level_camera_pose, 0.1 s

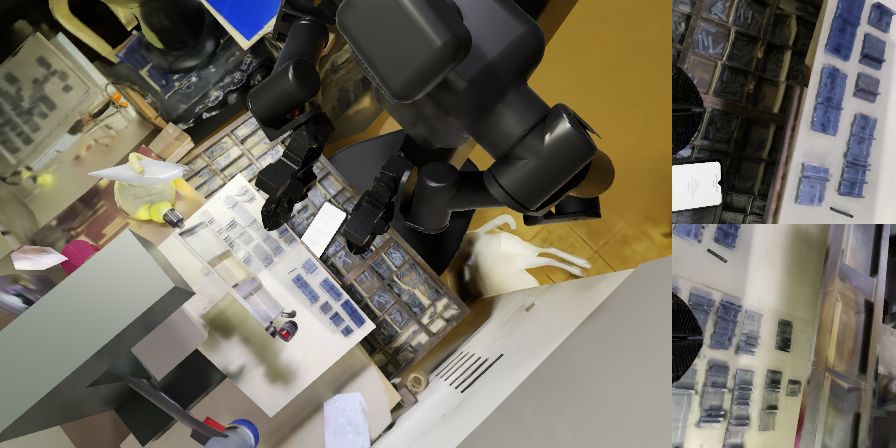R -132 1115 252, -38 75 -54, -82 -1 58, 1. L 52 1201 218, -25 88 -41, -84 1 55, 1. Camera 1176, 1 98 22, 100 -1 0
R467779313462575446418499558001 L513800304475588459416501555001

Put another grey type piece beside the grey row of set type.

R471778305463574443416500555000 L513800305475588459416501555000
